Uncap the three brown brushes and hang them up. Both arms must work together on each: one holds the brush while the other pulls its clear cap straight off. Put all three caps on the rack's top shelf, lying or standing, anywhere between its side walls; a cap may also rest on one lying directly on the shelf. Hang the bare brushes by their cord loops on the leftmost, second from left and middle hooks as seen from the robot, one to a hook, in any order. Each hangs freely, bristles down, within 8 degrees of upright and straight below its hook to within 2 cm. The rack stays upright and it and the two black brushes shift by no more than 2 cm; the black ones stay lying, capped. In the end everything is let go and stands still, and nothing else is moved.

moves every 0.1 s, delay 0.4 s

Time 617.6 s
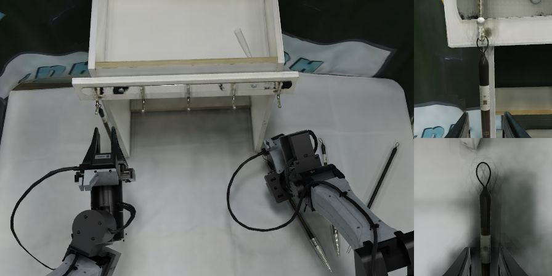C567 R546764336485593535592500538023 L457702342494481598600503507028

R502501498499500499484 L518509476494513501500
R502489491500500500495 L522514485491517501500
R503478484501500500495 L528520489489521501500
R503465477502500501495 L530523492488522501500
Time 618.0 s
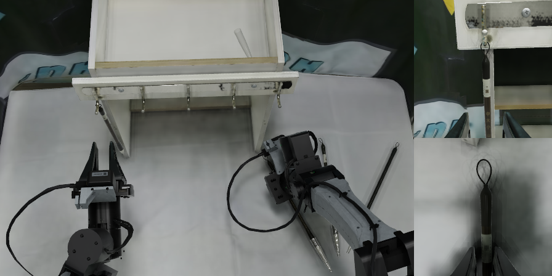C567 R546764336485593534592501538016 L457701334494481598600502506028

R500453476505499503495 L529524493488521502500
R496446480508499504495 L526523493489519501500
R495458486507499504495 L520520493491514501500
R493461487509499505495 L518519493492514501505
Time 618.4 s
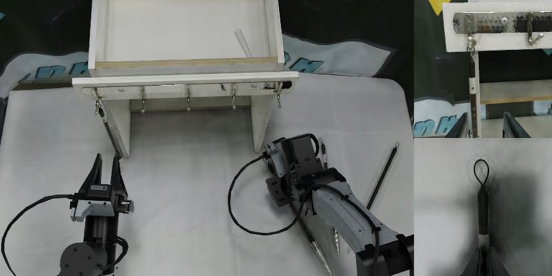C567 R547764334485593534592501538006 L460699328505483598600502495028

R491462485510499506495 L518518492492514501505
R488455482513499508495 L519517491491515500500
R482445488519499511495 L521517490490518500500
R478444492522499513495 L523517490490519500500
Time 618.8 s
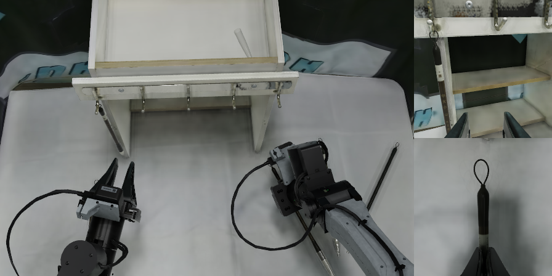C567 R547751327483590539592501539006 L467703326523492597597502477029

R481456498519500511495 L519515492491516500500
R480456501520500512495 L522514491491518499500
R478452502522500513495 L523511490492519499500
R482457503520500511495 L520505492494516498500
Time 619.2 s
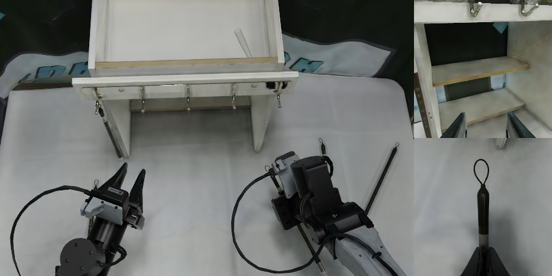C567 R544741320477585548592502540006 L472706324536499593593501464033

R479449506523500513495 L522504491494517498505
R477446509525501514495 L523504490493519498505
R481453507521501512495 L519504492494515499500
R479448509523501514495 L520506491493517499500
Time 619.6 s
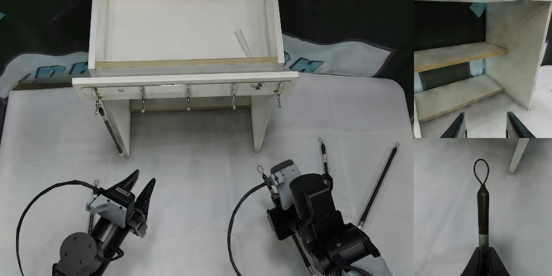C567 R539734317471576558591503542006 L476711322548507588588498452033

R478443511525501515495 L523509490492518499500
R480449509522501513495 L519509492493515499500
R479443511523500514495 L521511492492516499500
R478439513525501516495 L521513491491518499500
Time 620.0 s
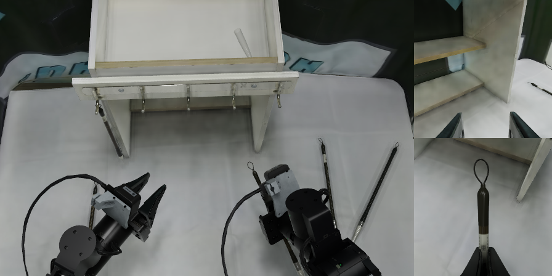C567 R532724317463562570590503544006 L482712319562511578579494439037

R481444511522501514495 L519510493492516499500
R479443511523500515495 L520510492492517499500
R478442513524500516495 L523510491491518500500
R480448512522500514495 L520510492492515500500
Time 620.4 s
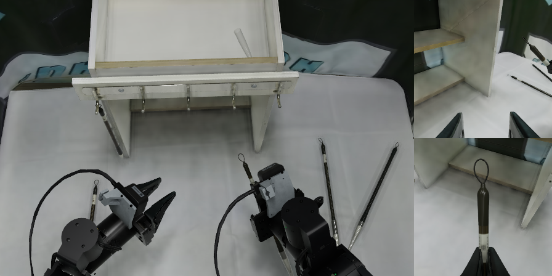C567 R526716319459547578589503545006 L487714317572516568569490429037

R480448511522500514495 L523511494492515500505
R482447510522500513495 L524512495493515500505
R482447510521500513495 L525512497493514499500
R485449508520500512495 L522510496494513499500
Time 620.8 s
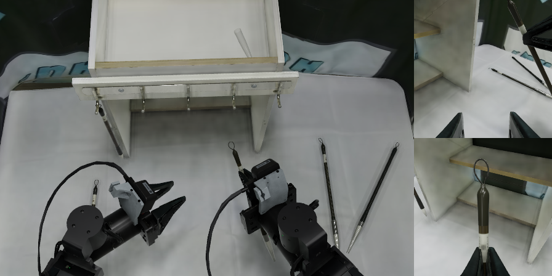C567 R520706322454529584588504547006 L492716315581520555558484420037

R488449507518501511495 L522507495495511499500
R490448506518501511495 L521505496496510500500
R491449505517500510495 L519505497497508500500
R493452504515500509495 L517507498497507500500
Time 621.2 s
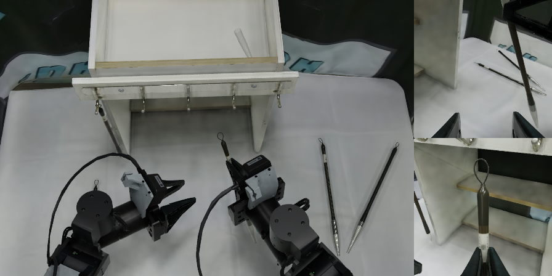C567 R514701325452515586588505548006 L497718316586523545549479415042

R493456503514500508495 L515509498496507500500
R493457502514500508495 L515508498496506500500
R493459502513500508495 L515507498497506500500
R494461501512500508495 L513506497497506500500
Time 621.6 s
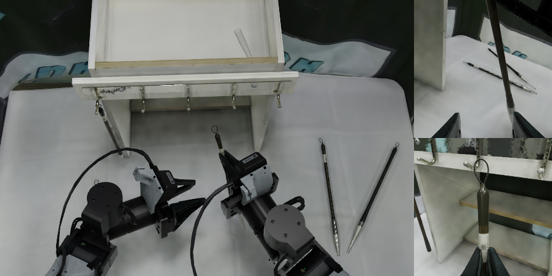C567 R511696327452506587588504548006 L501718316589523539544478413042

R496462501511500507495 L510506497497505500500
R498464500510500506495 L508505497498504500500
R499466499509500506495 L507505496498503500500
R499468499509500505495 L507505496498503500500
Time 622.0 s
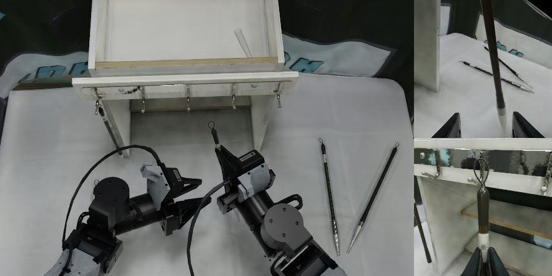C567 R510693328451501587587504549006 L504720316590524535541476412042

R499469499509500505495 L507505496498503500500
R499469499508500505495 L506505496498503500500
R499473499507500505495 L505505497498503500500
R499482499505500503495 L503503498
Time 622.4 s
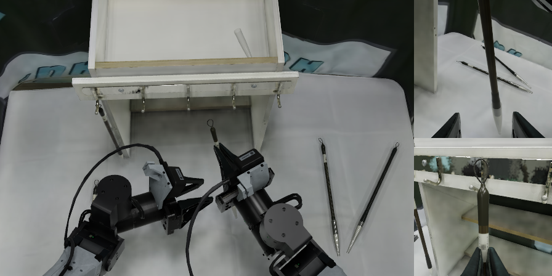C567 R509692328451498587587504549006 L505720316591525534539475411042

R500492499 L502501499
R501498499
hold
hold
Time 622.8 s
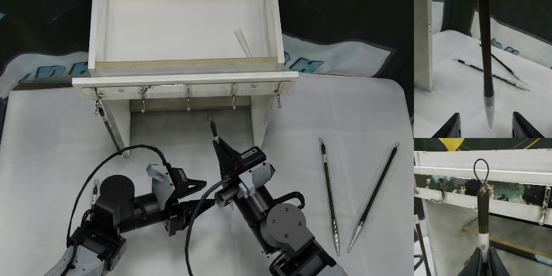C567 R508685329451491587587504549006 L506721315592525531537474411042

hold
L507503503
L513505505
L519507508501499499492
L519506511502498499492
L519504513503497499491
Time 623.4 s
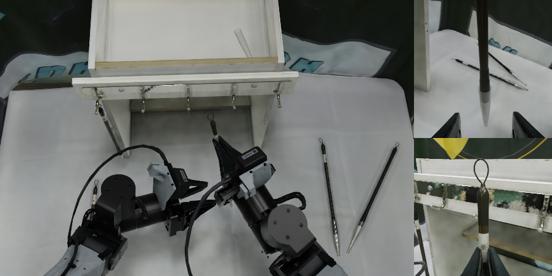C567 R508684329451489587587504549006 L507721315592525530536474411042

L519501514504497499495
L512498512504497498492
L505497509503497498494
L499495507503496499500
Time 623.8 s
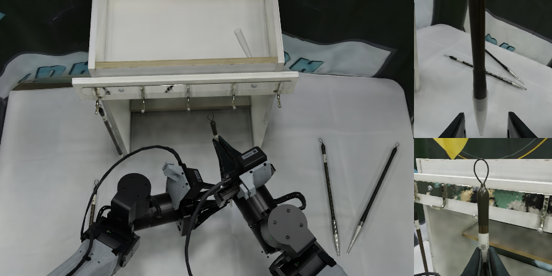C567 R508684329451489587587504549006 L513725316592527527534472410034

L498494506503497499500
R500502500 L498495505503497499500
R500502500 L498495505503497499500
L498495504503498499495
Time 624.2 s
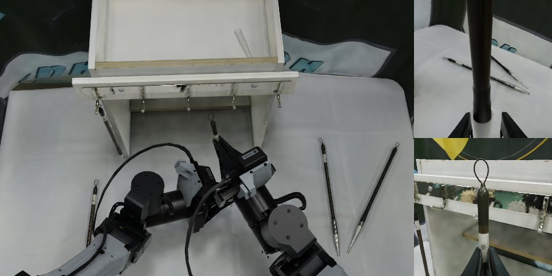C567 R508683328451489587587504549006 L518727317593526527534472410025

L498497503502499500495
L499498501
hold
hold
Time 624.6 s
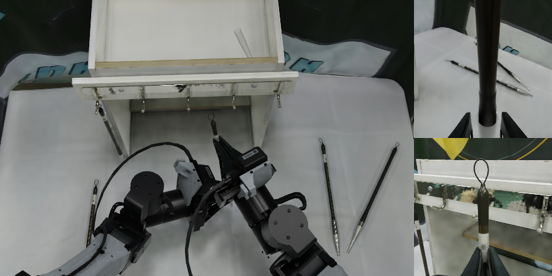C567 R508684328451489587587504549006 L518726318592526529535473410025

hold
L499499500500500500481
L499499500500500500481
L499500500500499500489
L500500500500500500489
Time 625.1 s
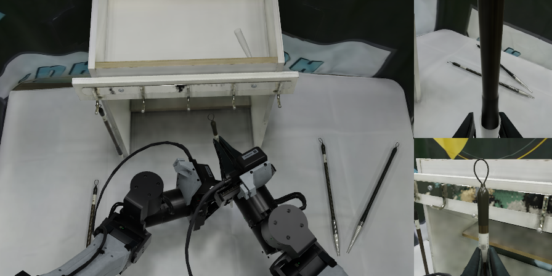C567 R508684328451489587587504549006 L518726319592525530536474411020

L500500500500500500489
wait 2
L501510497
L503521495
L504532493
L505542492
R501497501 L505549489
R501489501502501504495 L505553487
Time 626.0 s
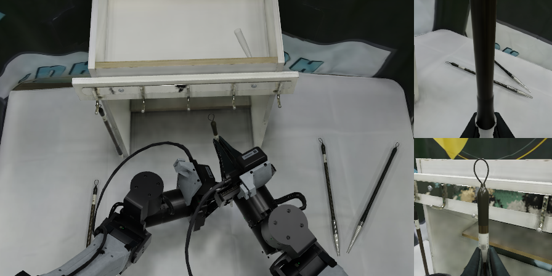C567 R508684328451489587587503549006 L518726318593524529535474410012

R502486502503501505495 L501546486
R501490502502501503495 L496530488
R500494501 L486505488503498500490
L478490488504496500490
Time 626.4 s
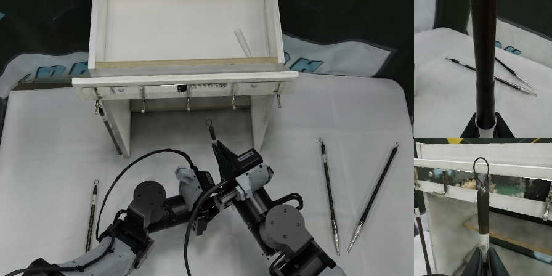C567 R508687328451493587587502550006 L519734317592523531536473411012

R500502501 L472478487503494501490
R499504501 L470464490505492501490
R499504501 L468464491504491502490
R499504501 L476483492500493503490
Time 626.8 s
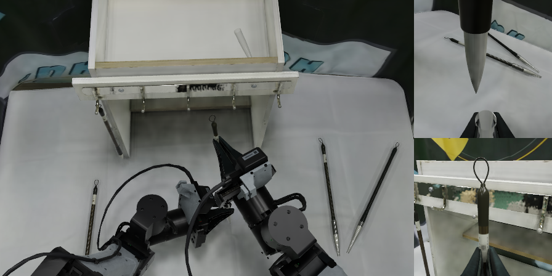C567 R508683328452488587587504549006 L518743314592526531537473411012

R497506501500502499495 L476491495497493505490
R495509502500504499495 L475492497495492506490
R493511502501506499495 L471484497496490506490
R493511502501505499495 L477488497497492505490
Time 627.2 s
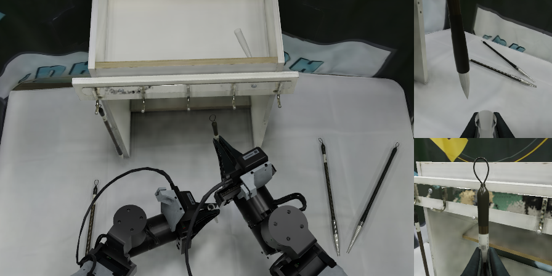C567 R508683328452488587587505549006 L509729310590521539543479412012

R492514504502508499495 L479489499496492505490
R491514505503511499495 L478490503495491506490
R488517505503513499495 L475479507496490506490
R492513504503511499495 L481478506499492504490
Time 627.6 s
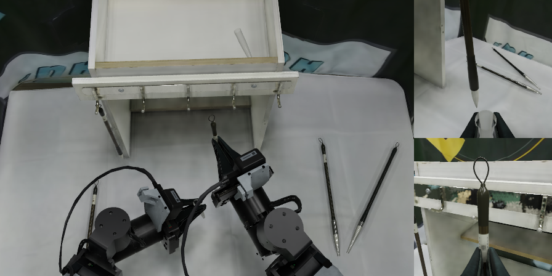C567 R508684328455488588589505546006 L502720310585521547551482416012

R495510504504512500495 L482478507499492504490
R495508505505513501495 L481483507497492505490
R490512505505515501495 L477476510497490505490
R492512503504512500495 L481479507498492504490
